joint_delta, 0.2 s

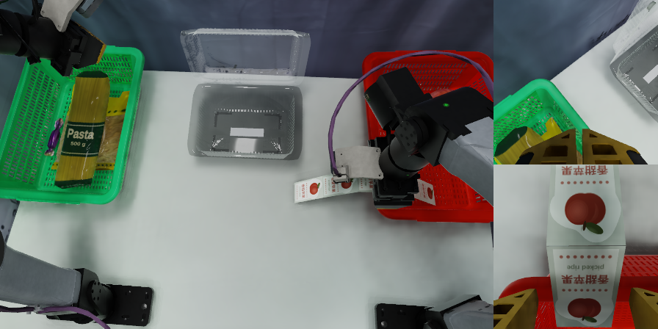R joints 25 90 68 -68 1 -68, 246 -201 116, 0 -1 -100, 100 4 0, 60. L joints 9 99 97 -61 29 41, 416 296 247, 48 -41 -78, -63 -77 2, 0. Camera 55 1 725, 32 6 -95, 6 -100 -4

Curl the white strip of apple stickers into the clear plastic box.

R500498492507499500491
